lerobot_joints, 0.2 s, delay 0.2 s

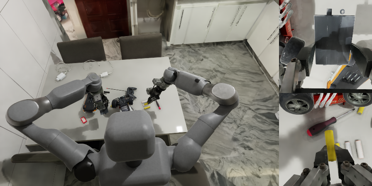R joints 64 44 -108 94 59 -6 -61, 444 -122 124, -14 47 -87, 97 25 -2, 13. L joints 102 50 -73 -108 -21 -30 68, 409 204 161, 0 1 -100, -24 97 1, 55. Camera -143 -23 1163, 55 -3 -84, -8 -100 -1
{"right_j1.pos": 64.2, "right_j2.pos": 44.2, "right_j3.pos": -108.1, "right_j4.pos": 94.1, "right_j5.pos": 58.8, "right_j6.pos": -5.9, "right_j7.pos": -61.0, "right_grip.pos": 15, "left_j1.pos": 102.2, "left_j2.pos": 49.7, "left_j3.pos": -73.1, "left_j4.pos": -108.5, "left_j5.pos": -20.9, "left_j6.pos": -29.8, "left_j7.pos": 67.9, "left_grip.pos": 63}

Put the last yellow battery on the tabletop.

{"right_j1.pos": 52.7, "right_j2.pos": 41.4, "right_j3.pos": -107.3, "right_j4.pos": 94.2, "right_j5.pos": 52.2, "right_j6.pos": -1.7, "right_j7.pos": -52.2, "right_grip.pos": 0, "left_j1.pos": 105.3, "left_j2.pos": 60.7, "left_j3.pos": -78.1, "left_j4.pos": -106.0, "left_j5.pos": -26.9, "left_j6.pos": -22.5, "left_j7.pos": 65.6, "left_grip.pos": 16}
